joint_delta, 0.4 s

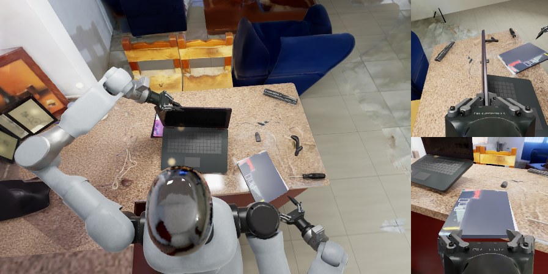R joints -148 81 86 117 39 14 -62, 115 -405 46, 83 34 -45, 39 -92 1, 87. L joints -45 -41 73 -88 -63 21 63, 497 20 298, 1 -75 -66, -98 11 -15, 9. Camera -92 -48 1133, 47 -3 -88, -8 -100 -1

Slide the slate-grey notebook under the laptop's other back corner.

R496501496503497499500501 L499500502500499499499491
